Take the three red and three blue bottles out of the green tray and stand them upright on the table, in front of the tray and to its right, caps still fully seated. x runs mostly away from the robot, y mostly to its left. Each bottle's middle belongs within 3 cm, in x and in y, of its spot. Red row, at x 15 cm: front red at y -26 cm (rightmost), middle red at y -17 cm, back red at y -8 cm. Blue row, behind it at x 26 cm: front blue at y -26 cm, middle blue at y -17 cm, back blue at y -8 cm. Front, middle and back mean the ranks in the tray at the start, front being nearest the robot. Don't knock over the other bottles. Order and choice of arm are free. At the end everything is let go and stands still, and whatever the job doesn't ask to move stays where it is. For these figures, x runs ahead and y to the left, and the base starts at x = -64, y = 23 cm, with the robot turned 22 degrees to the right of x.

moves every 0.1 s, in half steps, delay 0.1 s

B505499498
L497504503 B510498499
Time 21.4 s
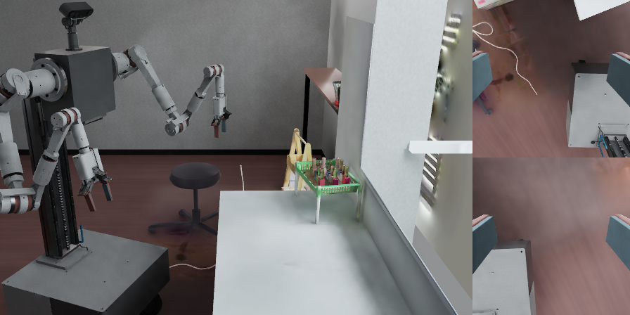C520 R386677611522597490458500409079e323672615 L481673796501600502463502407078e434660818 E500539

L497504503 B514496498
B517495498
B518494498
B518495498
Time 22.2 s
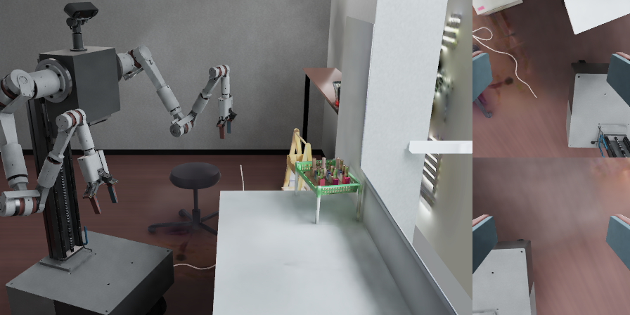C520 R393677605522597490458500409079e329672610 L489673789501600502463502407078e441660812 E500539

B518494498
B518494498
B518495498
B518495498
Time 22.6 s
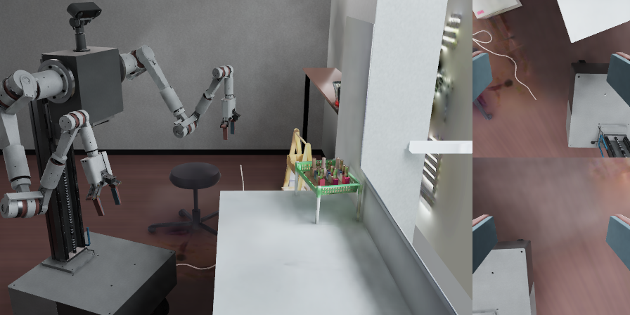C520 R397677602522597490457500410079e333672607 L493673786501600502462502407078e445660809 E500539

B518495499
B518494499
B519494498
B519494498
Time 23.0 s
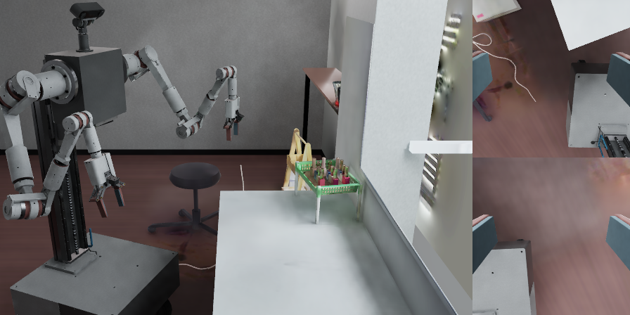C520 R400677598522597490457500410079e336672604 L497673783501600502462502407078e450660806 E500539

B519495498
B519495498
B518495499
B518494499
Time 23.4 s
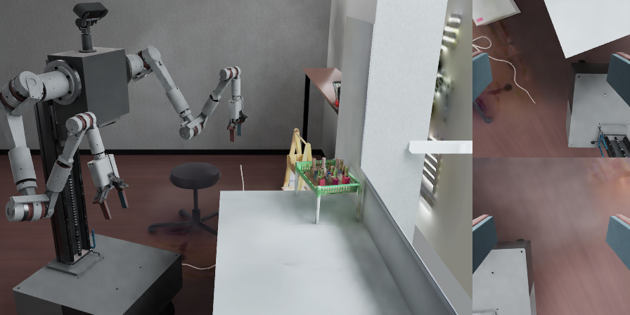C520 R404677595522597490457500410079e340672601 L501673779501600502462502408078e454660802 E500539

B518494498
B518494498
B518495498
B519495498
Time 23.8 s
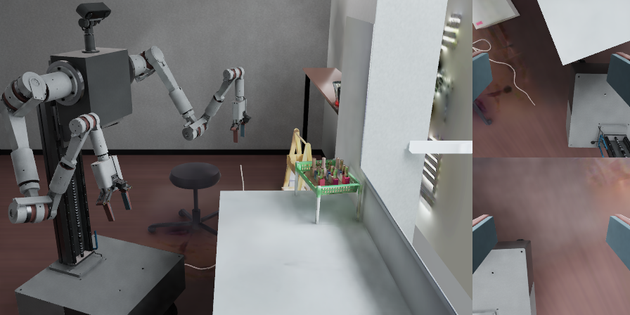C520 R407677592522597490457500410079e343672598 L505673776501600502462502408078e458660799 E500539

B519495498
B519494499
B518494499
B518494498
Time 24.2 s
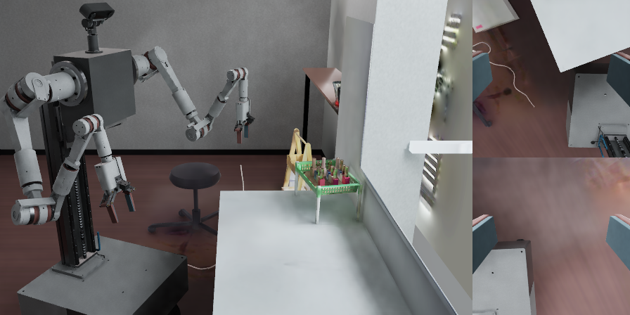C520 R411677589522597490457500410079e347672595 L508673773501600502461502408078e461660796 E500539

B518495498
B518495498
B519495498
B519494499
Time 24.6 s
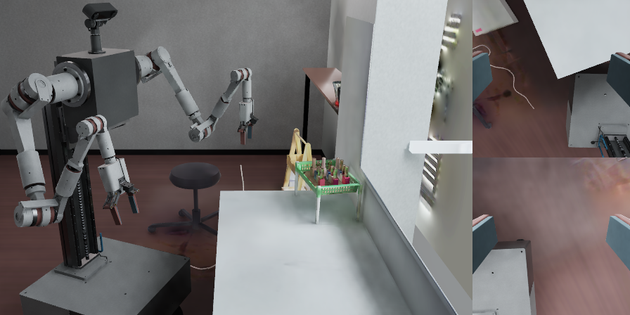C520 R414677586522597490456500410079e350672592 L512673769501600502461502408078e465660793 E500539

B519494499
B518494498
B518494498
B518495498
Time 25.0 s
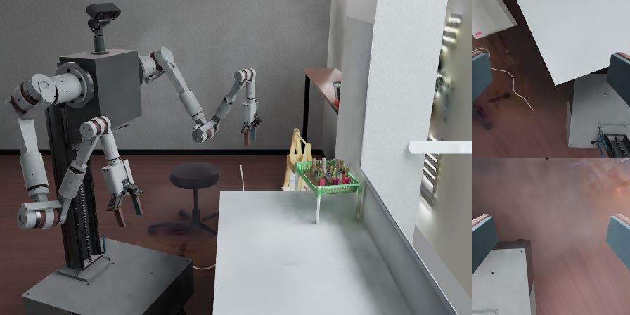C520 R418677582522597490456500410079e354672589 L517673765501600502461502408078e470660789 E500539

B518495498
B519495498
B519495499
B519494499
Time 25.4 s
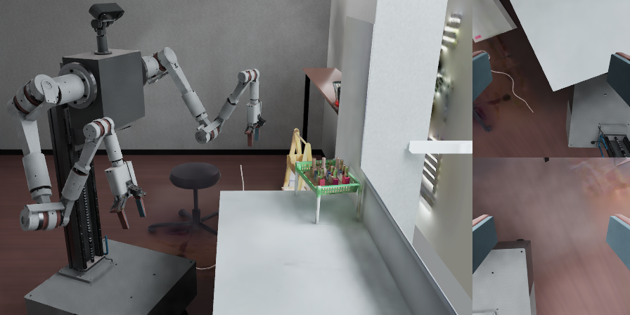C520 R421677580522597489456500410079e357672586 L520673762501600502461502408078e474660786 E500539

B518494498
B518494498
B518494498
B518495498
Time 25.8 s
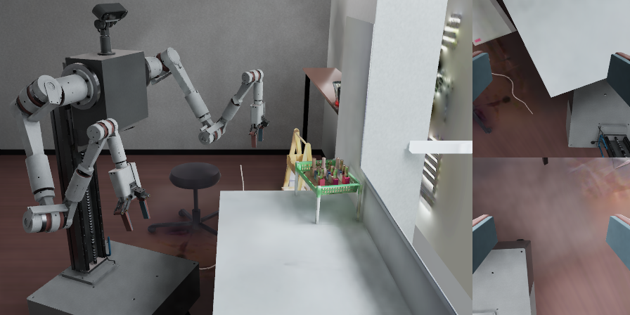C520 R424677576522597489455500410079e361672583 L524673759501600502460502408078e478660783 E500539

B519495499
B519495499
B519495499
B518494498
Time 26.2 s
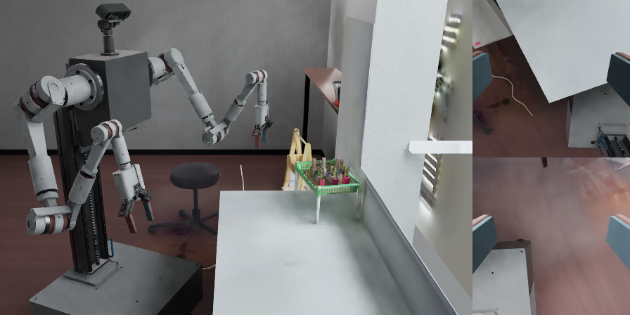C520 R428677573522597489455500411079e364672580 L528673755501600502460502408078e482660779 E500539

B518494498
B518494498
B518494498
B519495498
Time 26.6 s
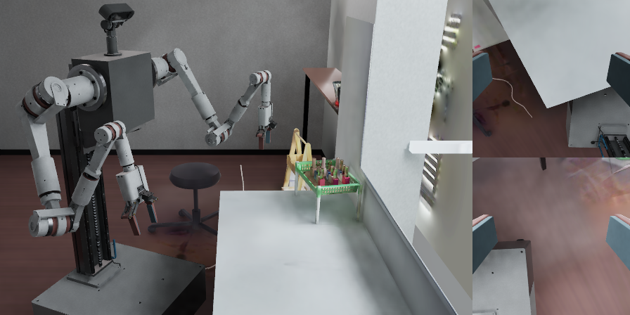C520 R431677570522597489455500411079e367672577 L532673752501600502460502408078e486660776 E500539

B519495498
B519495498
B518495499
B518494499
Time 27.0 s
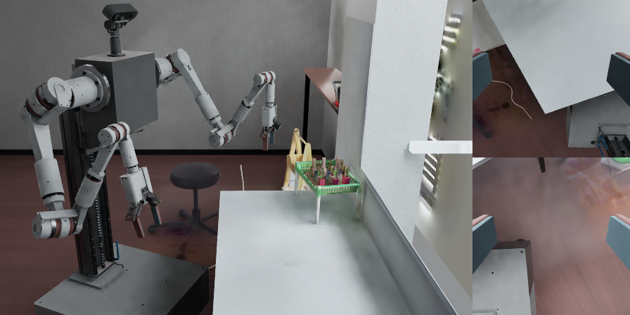C520 R435677566522597489455500411079e371672573 L537673748501600502460502409078e490660772 E500539

B518494498
B518494498
B519494498
B519495498
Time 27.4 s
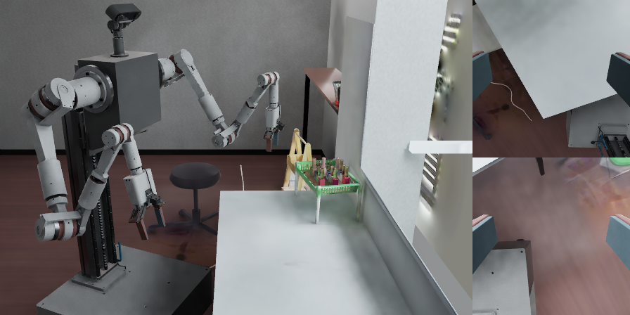C520 R438677563522597489455500411079e374672571 L540673745501600502459502409078e494660769 E500539

B519495499
B518495499
B518495498
B518494498
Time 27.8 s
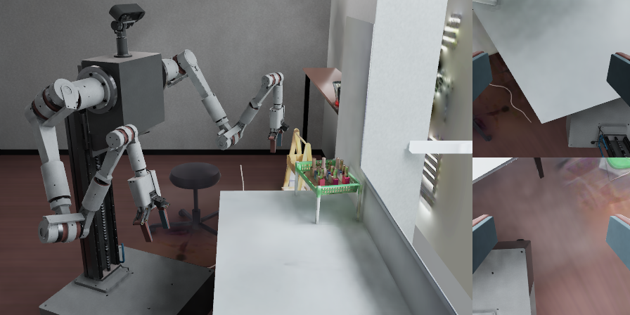C520 R442677560522597489454500411079e378672567 L545673741501600502459502409078e498660765 E500539

B518494498
B519494498
B519495499
B519495499
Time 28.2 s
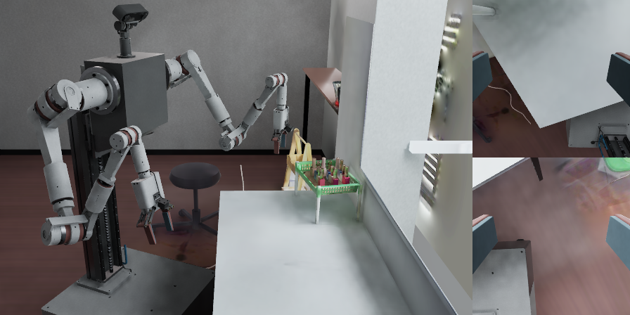C520 R445677557522597489454500411079e381672564 L548673737501600502459502409078e502660762 E500539

B518495498
B518494498
B518494498
B518494498
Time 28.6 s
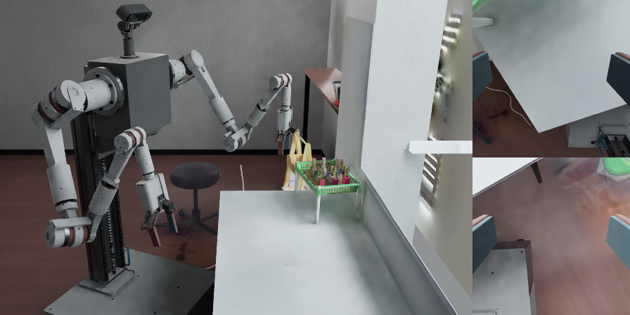C520 R448677554522597489454500411079e385672561 L552673734501600502459502409078e506660759 E500539

B519495499
B519495499
B519495498
B518494498
